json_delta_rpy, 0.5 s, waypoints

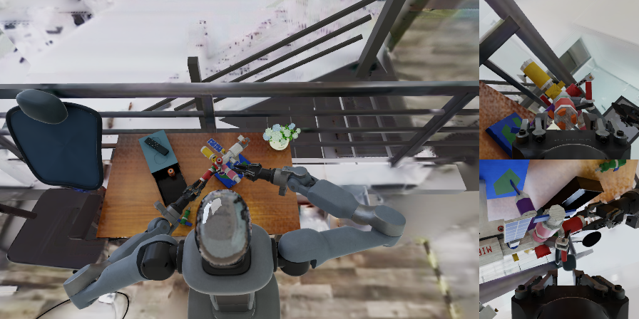R 413 -25 247, 34 92 -20, -86 39 34, 22. L 399 124 155, 74 -67 9, -52 -48 70, 55. Camera -157 -35 1370, 48 -1 -88, -2 -100 0

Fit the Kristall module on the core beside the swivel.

{"right": {"position": {"x": 0.2, "y": -0.2, "z": 0.1}, "rotation": {"roll": -0.2, "pitch": 0.1, "yaw": 0.0}, "grip": 0.22}, "left": {"position": {"x": 3.1, "y": -3.4, "z": 0.3}, "rotation": {"roll": -0.1, "pitch": 0.0, "yaw": 0.1}, "grip": 0.00}}
